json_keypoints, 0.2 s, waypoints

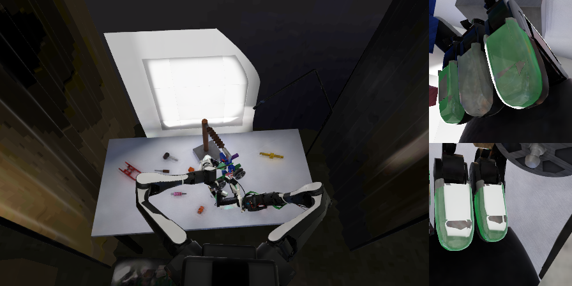R 363 37 107, 86 30 -41, 47 -77 42, 76, tips 40 127 77, 47 24 84, 24 79 11, 36 79 -5, 51 78 -21. L 454 17 136, 47 -77 -42, 56 63 -53, 20, tips 23 -97 66, 22 -49 70, 16 -78 7, 32 -76 -5, 50 -74 -17. Camera -192 45 1306, 56 2 -83, 3 -100 0
{"right": {"points": [259.4, 1.7, 156.2, 340.3, 74.4, 86.6, 385.2, 0.4, 127.0], "thumb": [40.4, 126.7, 77.5], "index": [46.7, 24.4, 84.2], "middle": [24.3, 78.9, 10.7], "ring": [36.1, 79.1, -5.5], "little": [50.8, 77.7, -20.7]}, "left": {"points": [397.7, 109.5, 187.1, 465.6, 29.2, 125.9, 443.3, 4.1, 146.8], "thumb": [22.6, -97.0, 65.7], "index": [21.8, -49.1, 69.8], "middle": [15.9, -77.6, 7.0], "ring": [32.4, -76.4, -5.2], "little": [49.5, -74.3, -17.5]}}

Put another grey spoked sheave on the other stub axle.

{"right": {"points": [238.0, -12.5, 159.9, 317.7, 62.0, 88.9, 364.9, -15.8, 131.5], "thumb": [40.6, 126.0, 77.4], "index": [46.8, 25.0, 84.1]}, "left": {"points": [397.8, 109.4, 187.1, 461.3, 24.3, 130.0, 447.7, 9.0, 142.8], "thumb": [22.2, -97.2, 65.9], "index": [21.8, -49.4, 69.7]}}
